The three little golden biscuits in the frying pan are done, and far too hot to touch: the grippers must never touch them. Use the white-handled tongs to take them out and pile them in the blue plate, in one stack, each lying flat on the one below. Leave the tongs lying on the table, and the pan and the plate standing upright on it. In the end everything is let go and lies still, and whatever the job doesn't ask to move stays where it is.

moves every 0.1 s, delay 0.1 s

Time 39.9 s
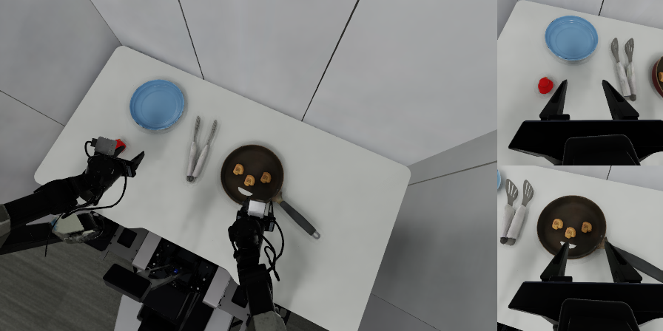C577 R518709272516558580598498482066 L420708312523563574597494475067

R568487459502503500500 L555520488501498504500
R566487460502505500500 L553521482503500504500
R564489462501505500500 L551521480504500504500
R550491470501505500500 L549522476505501503500
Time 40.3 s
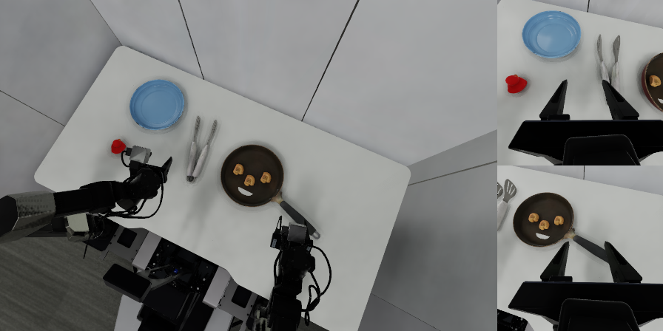C577 R541705258514557581599499484066 L439713307518560578598497480067

R540492478501506500500 L547522474506502503500
R520493489501503499500 L537521476505502503500
R510495495 L528518480503502502500
R502497499 L515511489
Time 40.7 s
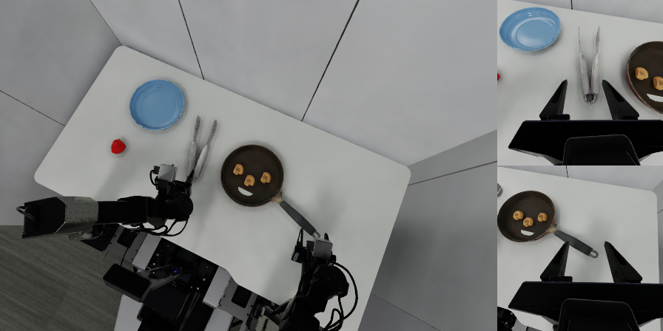C577 R551704252517557580598499479066 L453720299518555582598500479067

R501498500 L506504496
R501497500
R501497500
R501498500
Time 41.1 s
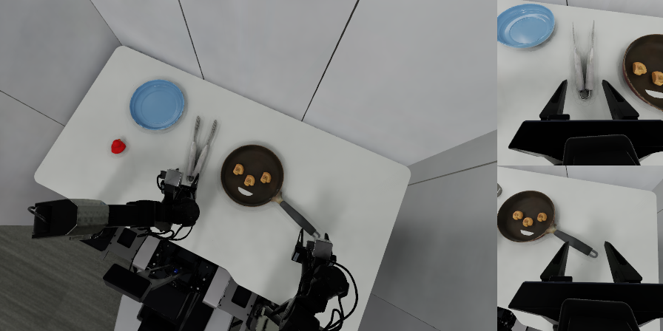C577 R551704252518557580598499479066 L454721298518555582597501478067

hold
hold
L504510510
L507520520
L505530528500498501500
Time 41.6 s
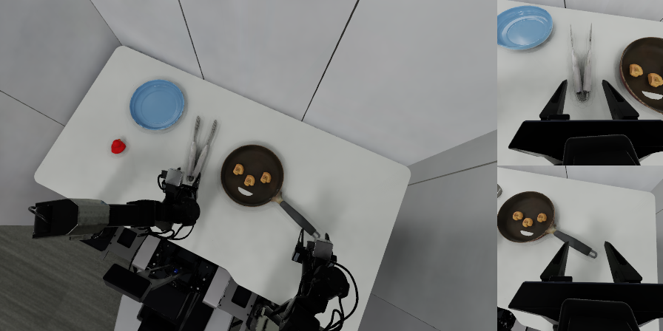C577 R551703252518557580598499479066 L457723301520553582597499477067

L504533531500497502500
L503529528
L502525524
L500516514499500501472
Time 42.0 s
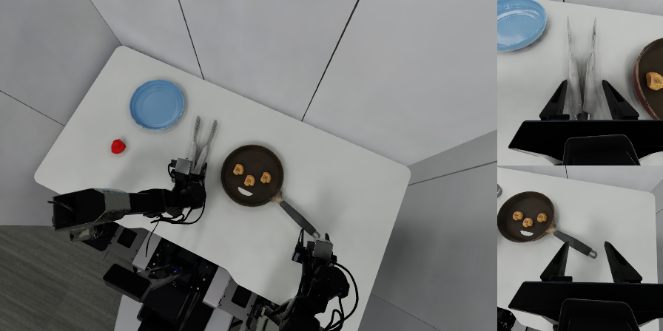C577 R551703252518557580598499479066 L459732311518553583598500479067

L498509506499500501472
L498504501499500501484
L498502501
L498502501
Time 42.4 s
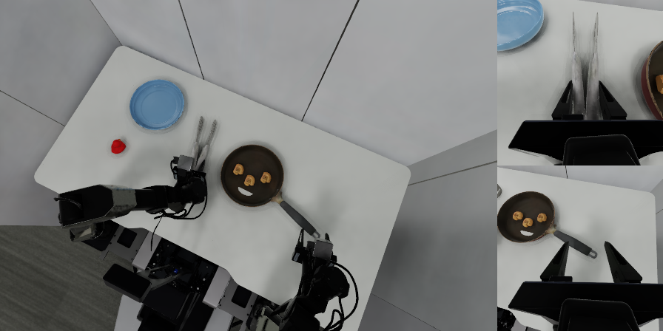C577 R551703252518557580598499479066 L459734312518553583598500479044

L498502501
L499501501499500500506
L499501501
hold
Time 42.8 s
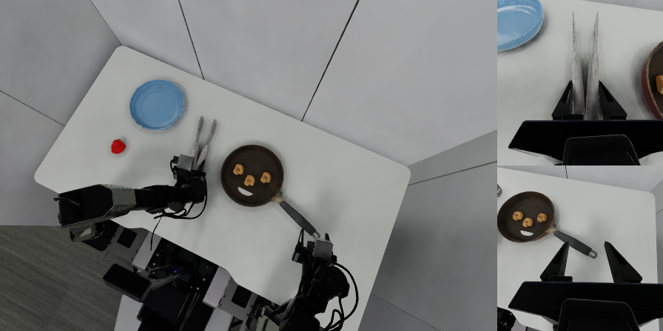C577 R551703252518557580598499479066 L459734312518554582598500479044

hold
hold
L502489497
L504477494
L513461485500502500500
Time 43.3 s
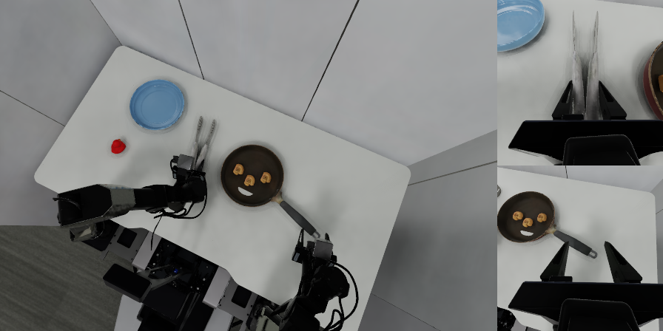C577 R551703252518557580598499479066 L458733312515556581598504479043

L524447478500504497500
L536452466497509497500
L542463458495513497500
L546478451492517499500
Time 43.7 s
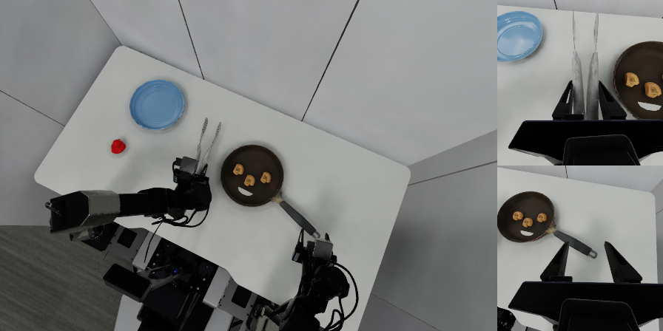C577 R551703252518557580598499479066 L468717302523560577595503470043

L546488449491518500500
L546493449492518500500
L547494449492518500500
L546501454494514500500
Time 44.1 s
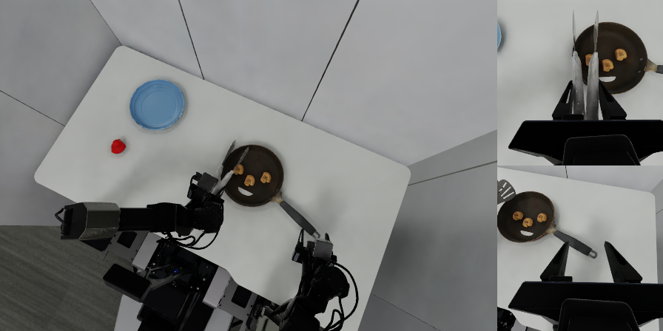C577 R551703252518557580598499479066 L484714283538570561586498448043

L545508460496509500500
L536514470498505500500
L528516479
L514510489
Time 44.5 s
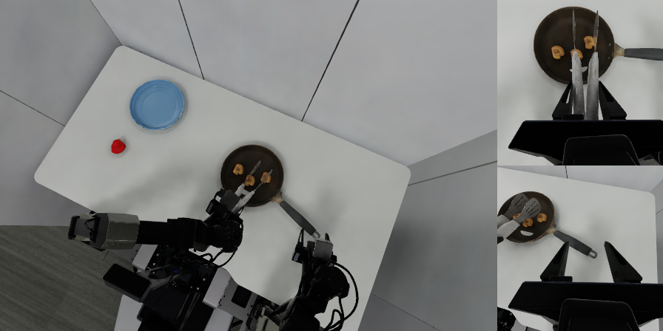C577 R551703252518557580598499479066 L497719272542572555581498441043

L507502494
L503496496
L503495496
L503495496
